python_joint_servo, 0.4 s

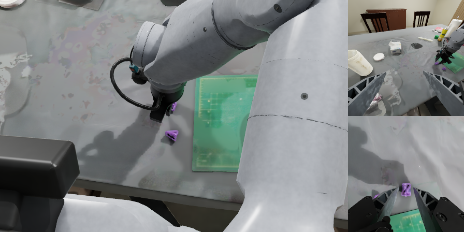R joints 8 -83 -50 -93 99 32 1, 348 23 20, 3 16 -99, 98 -20 0, 32. L joints -1 56 5 -129 -62 25 -45, 247 397 296, 74 -31 -59, -38 -92 1, 83. Camera 14 -180 858, 33 21 -92, 13 -98 -17
right.servo_j([0.142, -1.449, -0.871, -1.618, 1.721, 0.550, 0.010])
right.gripper.move(0.032)
left.servo_j([-0.019, 0.975, 0.089, -2.243, -1.082, 0.430, -0.784])
left.gripper.move(0.083)

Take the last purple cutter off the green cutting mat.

right.servo_j([0.192, -1.428, -0.858, -1.665, 1.738, 0.563, 0.016])
right.gripper.move(0.052)
